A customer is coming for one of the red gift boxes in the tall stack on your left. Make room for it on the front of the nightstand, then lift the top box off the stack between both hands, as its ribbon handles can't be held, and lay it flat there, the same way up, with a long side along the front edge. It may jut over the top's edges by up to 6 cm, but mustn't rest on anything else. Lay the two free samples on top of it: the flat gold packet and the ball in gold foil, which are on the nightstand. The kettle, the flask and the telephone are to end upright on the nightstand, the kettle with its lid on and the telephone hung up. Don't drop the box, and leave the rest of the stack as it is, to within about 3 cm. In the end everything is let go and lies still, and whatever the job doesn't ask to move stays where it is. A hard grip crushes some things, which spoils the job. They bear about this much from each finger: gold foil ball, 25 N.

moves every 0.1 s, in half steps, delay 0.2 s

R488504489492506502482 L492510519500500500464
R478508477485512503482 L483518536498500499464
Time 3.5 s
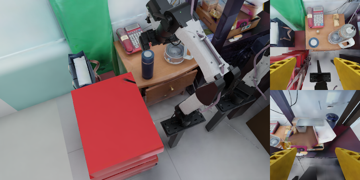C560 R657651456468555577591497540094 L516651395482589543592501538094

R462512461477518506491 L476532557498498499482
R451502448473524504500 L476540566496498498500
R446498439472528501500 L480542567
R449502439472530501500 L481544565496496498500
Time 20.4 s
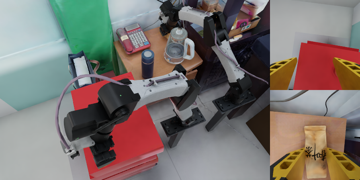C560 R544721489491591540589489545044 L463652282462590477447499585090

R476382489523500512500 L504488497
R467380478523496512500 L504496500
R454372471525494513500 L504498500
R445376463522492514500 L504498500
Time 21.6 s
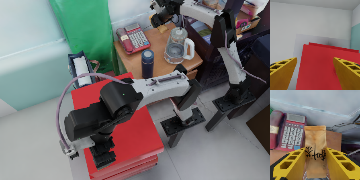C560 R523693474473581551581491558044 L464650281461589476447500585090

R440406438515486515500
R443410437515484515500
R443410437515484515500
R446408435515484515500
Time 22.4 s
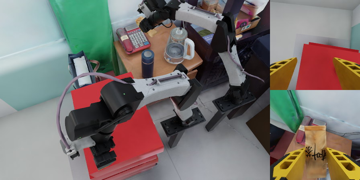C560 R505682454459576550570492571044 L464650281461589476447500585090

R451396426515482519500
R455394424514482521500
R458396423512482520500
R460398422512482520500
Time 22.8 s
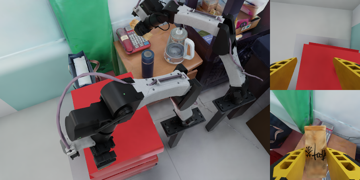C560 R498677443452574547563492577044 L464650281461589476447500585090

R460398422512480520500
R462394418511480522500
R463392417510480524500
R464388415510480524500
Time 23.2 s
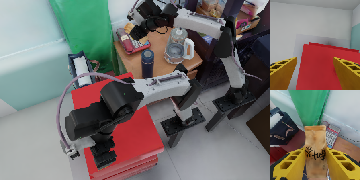C560 R492673432446572544556492583044 L464650281461589476447500585090

R465388413509478525500
R468388412509478525500
R471390410509478525500
R474390409506478526500
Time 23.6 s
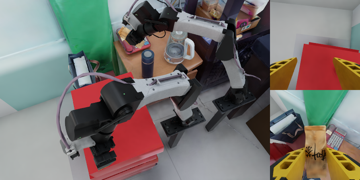C560 R486668419439569539547492588044 L464650281461589476447500585090

R475390407506476526500
R479394409505476525500
R479394407505476525500
R480394405504476527500
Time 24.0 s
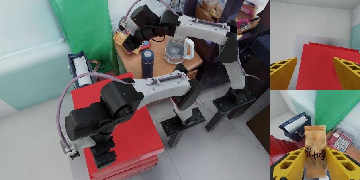C560 R482663406433567532537493592044 L464650281461589476447500585090

R482394402502474526500
R485396401500474525500
R488400400500474525500
R492406400499472522500
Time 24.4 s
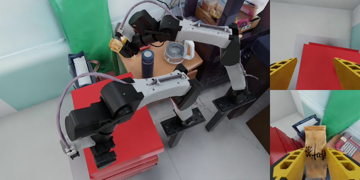C560 R478659392427564524526494596044 L464650281461589476447500585090

R492410400499472522500
R492408400498470524500
R493408399498470524500
R495408395496468525500
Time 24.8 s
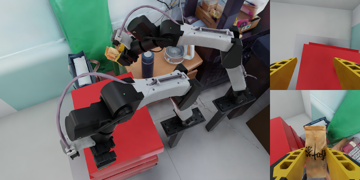C560 R476657378423563513513496599044 L464650281461589476447500585090

R497408396496466525500
R497414396497464523500
R497414396498464524500
R495422395498460524500
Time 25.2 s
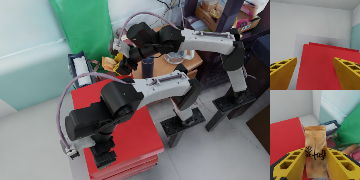C560 R474655364420560499498499600044 L464650281461589476447500585090

R492436393498456524500
R489460403498456517500
R485484410499458511500
R482516429500468500500
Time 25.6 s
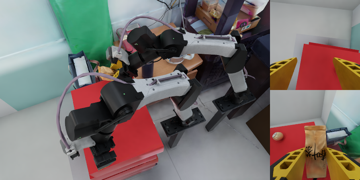C560 R473650350418554484480499598044 L464650281461589476447500585090

R482534445501478494500
R487524461501486494500
R485508469499490502500
R483504473498492504500
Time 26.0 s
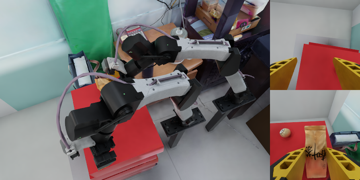C560 R470657343423558475469499595044 L464650281461589476447500585090

R479512471498494504500
R483510473498494504500
R486510475498494504500
R490510476
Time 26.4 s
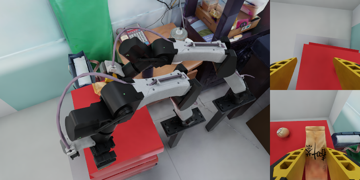C560 R468659342423558474467499595044 L464650281461589476447500585090

R492516477
R493522476
R494526477
R494528477
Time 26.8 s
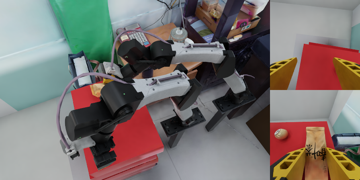C560 R467660342421556474467498595044 L464650281461589476447500585090

R496522478
R499516477
R499514477
R499514477
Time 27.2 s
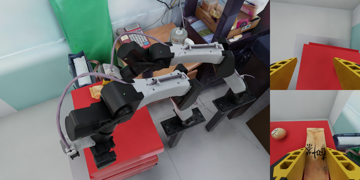C560 R466661342421556474467498594044 L464650281461589476447500585090

R499514477
R498512478
R499512481
R498510487
R499504493
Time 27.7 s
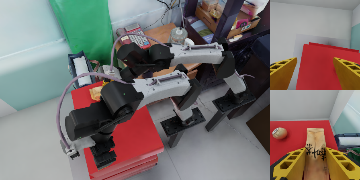C560 R466663340422556473466498594044 L464650281461589476447500585090

hold
hold
hold
R500502500498500499522
R500502500501500498522
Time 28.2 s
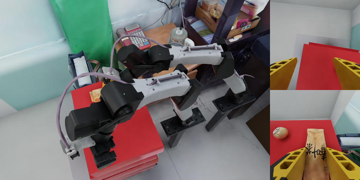C560 R466663339422556472465499594044 L464650281461589476447500585090

R500498500500502500512
R502488505
R502482505
R502482505
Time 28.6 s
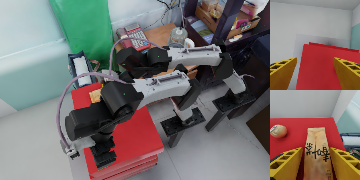C560 R466666338424558471464500593065 L464650281461589476447500585090

R504458509500502509500
R506436510499504515500
R521418520498508517500
R537400533496514516500
R558408549496522507500
R569424558497530501500
